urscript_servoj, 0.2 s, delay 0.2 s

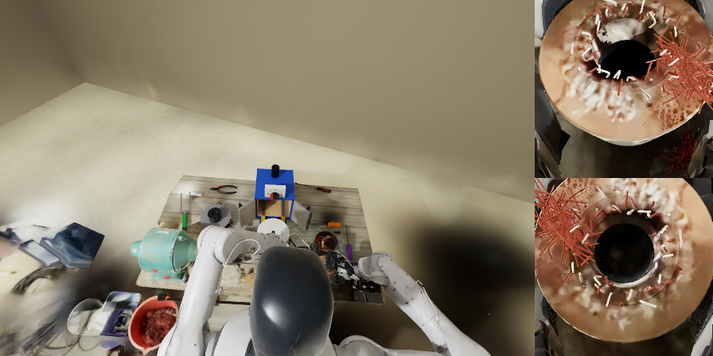R joints 54 -4 -55 -118 -12 -44 36, 341 -224 62, 15 66 -74, 97 -22 0, 102. L joints -33 -97 58 -88 -11 -22 34, 348 -185 59, -12 -89 -44, -99 14 0, 97. Camera -42 31 1106, 65 4 -76, 9 -100 2
servoj([0.9464, -0.0632, -0.9643, -2.0673, -0.2143, -0.7760, 0.6288]) # right
rq_move(38) # right
servoj([-0.5790, -1.7017, 1.0049, -1.5394, -0.1975, -0.3796, 0.5965]) # left
rq_move(48) # left

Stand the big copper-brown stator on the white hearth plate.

servoj([0.9961, -0.0478, -0.9295, -2.0798, -0.1070, -0.7944, 0.6985]) # right
rq_move(124) # right
servoj([-0.6334, -1.6670, 0.9477, -1.5688, -0.2204, -0.3993, 0.5664]) # left
rq_move(133) # left
